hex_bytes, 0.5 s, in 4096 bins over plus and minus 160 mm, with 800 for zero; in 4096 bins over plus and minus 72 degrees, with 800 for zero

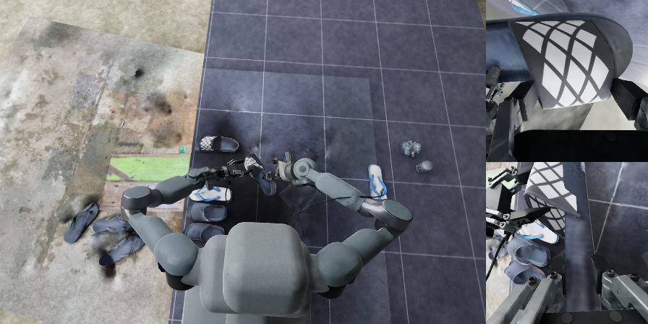R 126 1285 318, -47 88 9, 87 45 20, 24. L 45 1319 394, 92 23 33, -40 42 81, 75. Camera 1541, 1 95 30, 100 -1 0

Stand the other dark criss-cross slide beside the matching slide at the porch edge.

7FB7E48018037FF7FC81D80D80C7F8800800800A97
